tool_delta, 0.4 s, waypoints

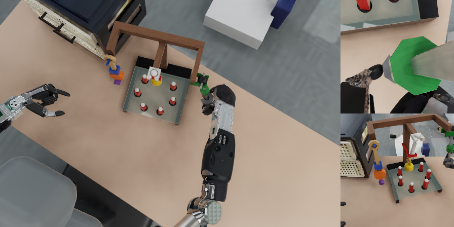R 144 1031 290, -20 94 26, 41 -16 90, 43, tips 22 13 162, 9 67 151, -2 34 79, -16 33 80, -26 24 71. L -332 993 261, 97 7 -21, 21 -1 98, 52, tips -23 8 164, -11 71 149, 2 34 81, 17 32 80, 27 23 72. Camera 1097, 1 97 23, 100 -1 0

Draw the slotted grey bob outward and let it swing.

R498501499500499500516t500500500i500500500 L500500500500500500505t500501500i500500500
